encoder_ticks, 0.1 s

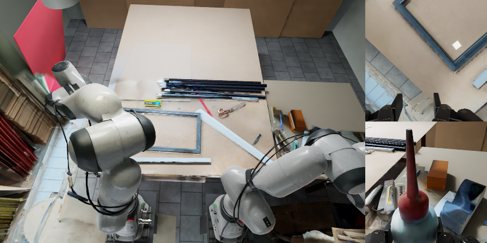R joints -61 40 -27 -111 83 97 -149, 264 -787 98, 88 15 -45, 17 -99 0, 53. L joints 97 -20 -67 -135 -22 125 89, 424 475 240, 0 1 -100, -71 -70 -1, 45. Camera -136 9 1169, 50 -1 -87, 2 -100 3
1349,2504,1744,786,2992,3156,357,53,3151,1817,1287,509,1795,3473,3064,45

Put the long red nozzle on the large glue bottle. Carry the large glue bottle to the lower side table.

1331,2551,1757,819,3034,3171,355,13,3151,1817,1287,509,1795,3473,3064,45
